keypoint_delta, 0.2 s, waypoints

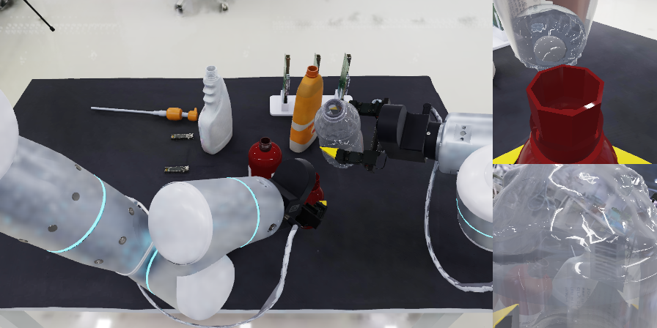R 152 502 528, -84 29 46, 29 -48 83, 73. L 112 618 457, 56 61 56, 70 1 -71, 51. Camera 689, -2 75 67, 100 2 0

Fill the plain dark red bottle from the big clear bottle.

R498514498530500554495519473 L500500500471500529528500472
